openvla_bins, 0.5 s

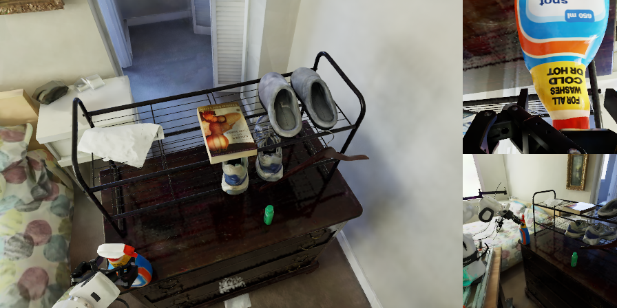R -306 281 798, 5 -21 98, -100 -6 4, 82. Camera 997, 1 -59 -81

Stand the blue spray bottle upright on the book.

128 128 128 127 128 128 121
